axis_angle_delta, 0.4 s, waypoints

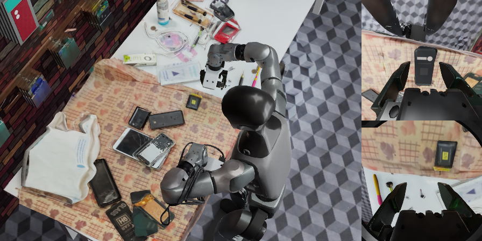R 269 -274 60, -4 12 -99, 98 19 -2, 65. L 134 80 51, -14 -1 -99, -15 99 1, 62. Camera -142 765 1684, 24 -45 -86, -88 -47 0

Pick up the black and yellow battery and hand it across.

right position: 4.6 4.3 -1.7; rotation: 0.63 -0.78 0.07 1.0; gripper: 6.5
left position: 0.0 0.0 0.0; gripper: 6.2
